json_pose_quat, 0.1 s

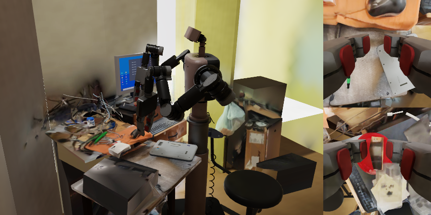R 402 -318 200, 21 10 -97, 41 -91 -1, 46. L 374 140 159, 9 -22 -97, -70 -70 10, 36. Camera 440 1775 919, -10 -93 -34, -99 10 0
{"right": {"position": [0.402, -0.318, 0.200], "rotation": [0.028, -0.971, -0.208, -0.114], "gripper": 0.046}, "left": {"position": [0.374, 0.140, 0.159], "rotation": [0.086, 0.919, -0.375, 0.084], "gripper": 0.036}}

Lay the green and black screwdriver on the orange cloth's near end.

{"right": {"position": [0.402, -0.318, 0.202], "rotation": [0.028, -0.971, -0.208, -0.113], "gripper": 0.045}, "left": {"position": [0.372, 0.153, 0.156], "rotation": [0.080, 0.920, -0.376, 0.080], "gripper": 0.033}}
